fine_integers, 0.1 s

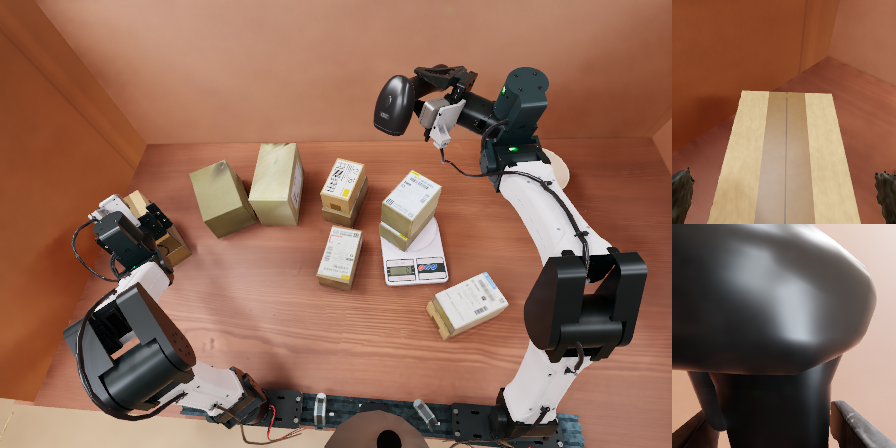R 532 -65 392, 54 84 7, 20 -21 96, 55. L 361 572 182, 68 65 -34, 69 -73 1, 91. Camera -3 3 822, 49 12 -86, 7 -99 -9
53202,-6537,39191,8321,18316,21368,5466,36057,57244,18202,-21119,-8460,-14862,9132

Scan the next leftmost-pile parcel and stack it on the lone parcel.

53207,-6532,39203,8305,18349,21362,1530,36043,57046,16983,-21280,-8356,-14752,9160
